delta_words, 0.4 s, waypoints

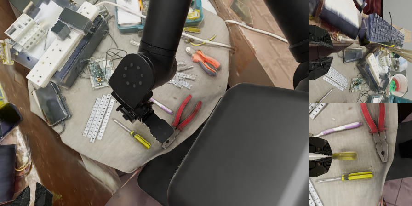R -54 726 110, 0 100 0, -72 0 -70, 4. L -289 537 -99, -31 64 70, 91 0 41, 22. Camera 779, 0 98 20, 100 0 0

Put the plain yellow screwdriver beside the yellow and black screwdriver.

R left 5 down 40 near 18 ccw 10 tipright 1 close 4 L right 0 close 1
